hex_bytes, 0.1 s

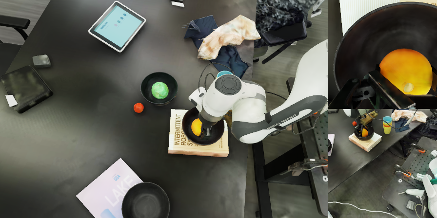R 153 898 356, -9 100 1, -3 1 -100, 69. Camera 976, 0 90 44, 100 0 0

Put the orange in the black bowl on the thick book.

7FE8017FA8078087FDAF0
